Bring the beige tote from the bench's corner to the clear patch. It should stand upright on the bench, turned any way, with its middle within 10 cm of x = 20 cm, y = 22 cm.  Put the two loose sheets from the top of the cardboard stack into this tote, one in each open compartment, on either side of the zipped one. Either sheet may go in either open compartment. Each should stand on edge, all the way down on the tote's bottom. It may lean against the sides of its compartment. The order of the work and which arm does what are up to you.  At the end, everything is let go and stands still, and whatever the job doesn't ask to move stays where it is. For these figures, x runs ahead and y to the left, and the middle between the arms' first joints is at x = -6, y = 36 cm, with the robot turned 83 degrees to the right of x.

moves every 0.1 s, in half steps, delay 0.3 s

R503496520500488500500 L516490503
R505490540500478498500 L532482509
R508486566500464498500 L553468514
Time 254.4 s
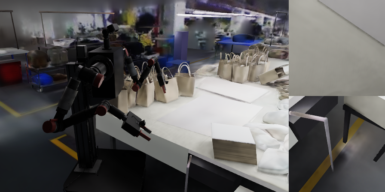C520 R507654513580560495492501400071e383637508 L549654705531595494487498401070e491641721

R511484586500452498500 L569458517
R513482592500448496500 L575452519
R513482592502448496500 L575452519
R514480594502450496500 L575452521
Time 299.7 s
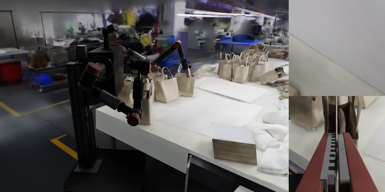C520 R491588590507546589599507488002e490622527 L600622718531595494486498401070e524598726

R510484616486498501499
R510486612488498500499e505456590
R510488608488498500499e496460594
R508490604488498500499
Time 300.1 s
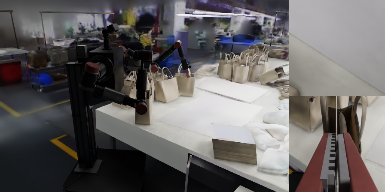C520 R494585616506555583599508488002e495612543 L600622718531595494486498401070e524598726

R508492600490498500499
R508496594492498500499e456478604
R505500592492498500499e446480602
R503514574494498500499
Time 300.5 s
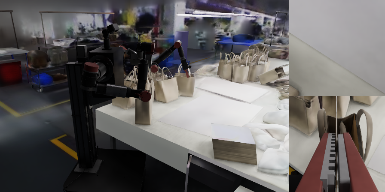C520 R497583635506562579599507487002e493605558 L600622718531595494486498401070e524598726

R498526554
R499532538
R501534530
R499534514
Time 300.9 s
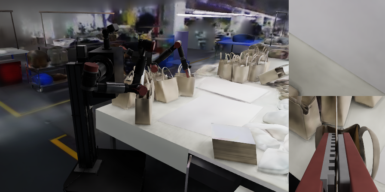C520 R498586650505565576599507488002e486604572 L600622718531595494486498401070e524598726

R496534502504500500499
R496534492508500500499
R497534486508500498499
R495548480508500498499
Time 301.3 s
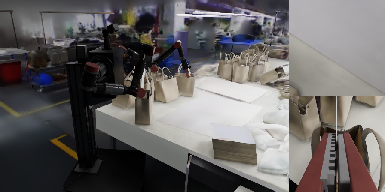C520 R498594654505563577599507488002e482611571 L600622718531595494486498401070e524598726

R493564476510500500499
R491578476508502500499
R491582480506502500499
R492590488504500498499
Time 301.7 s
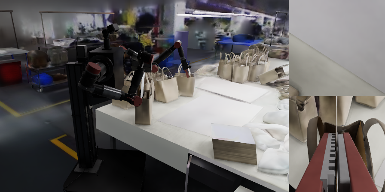C520 R497603650505559581599507488002e476622565 L600622718531595494486498401070e524598726

R490598492502500496499
R490600494500500496499
R490598494500500496499
R490578496500500494499
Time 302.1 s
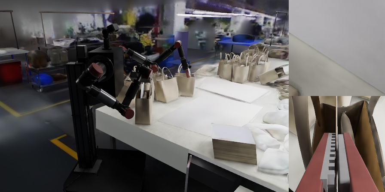C520 R495622648507556582599505488002e464637556 L600622718531595494486498401070e524598726

R490560498500500494499
R492550498500500492499
R494548498500500492499
R494534500
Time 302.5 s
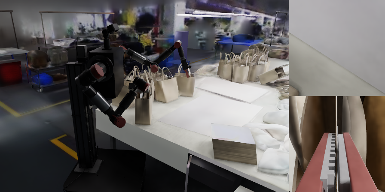C520 R493638647509556582599501488002e453646548 L600622718531595494486498401070e524598726

R496522500500500498499
R498510500
hold
hold
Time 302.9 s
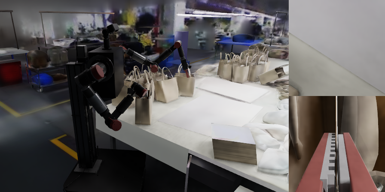C520 R492646647511556582599497488002e448649544 L600622718531595494486498401070e524598726

hold
R500500500500500498514
R500500500500500498512
R500500500500500500507
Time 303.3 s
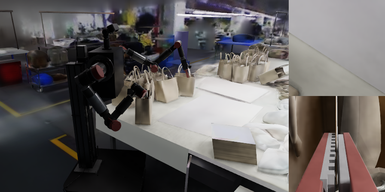C520 R492646647511556582599497488002e448649543 L600622718531595494486498401070e524598726

hold
hold
hold
R498490488
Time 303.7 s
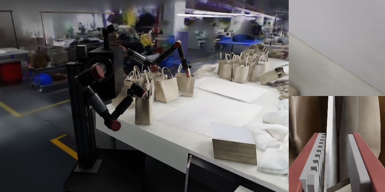C520 R492646647512556582599497488014e448649543 L600622718531595494486498401070e524598726

R497480476
R496470458
R496460446504500500500
R507450428516500499526
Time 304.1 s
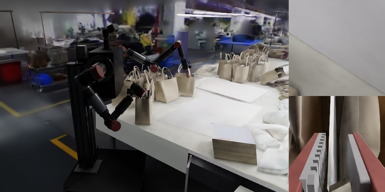C520 R491645645511556582599496489014e448649542 L600622718531595494486498401070e524598726

R515444413526500499526
R521444409530500501518
R521446413532500501506
R516462437522500501500
